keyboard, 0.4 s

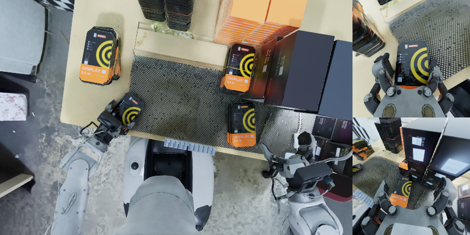R 310 515 -111, -24 28 93, 97 -2 26, 121. L -191 693 -49, 50 48 72, 77 13 -63, 97. Camera 717, 0 99 -11, 100 0 0

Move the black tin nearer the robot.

L> d9 r4 x22
